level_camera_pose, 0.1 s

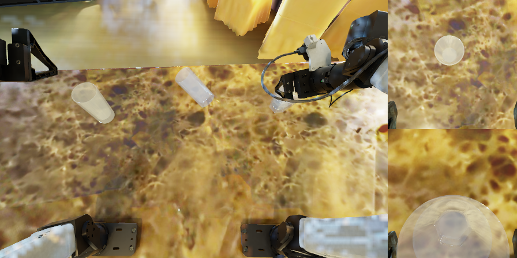R 288 426 322, -13 86 50, 97 0 26, 98. L -282 236 209, 2 89 45, 100 -2 0, 98. Camera 544, 1 92 40, 100 -1 0
R572606331487586550597500526098 L430559302502589545600498500098

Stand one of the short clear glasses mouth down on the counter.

R572607331489586549597499524098
